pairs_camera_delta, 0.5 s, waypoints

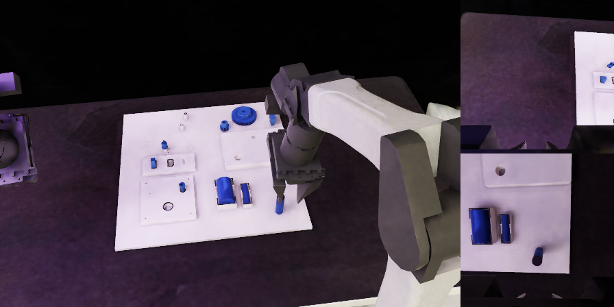R 108 81 783, -9 51 86, 99 -2 11, 32. L -333 43 700, -13 7 99, 98 -16 14, 25. Camera 731, -1 -68 -73

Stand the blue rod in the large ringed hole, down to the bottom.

R: position x=+1 y=-1 z=+8 rotation rx=+21.2 ry=-8.3 rz=-9.4 grip=-1 | L: position x=+0 y=+0 z=+0 rotation rx=+0.0 ry=-0.1 rz=-0.1
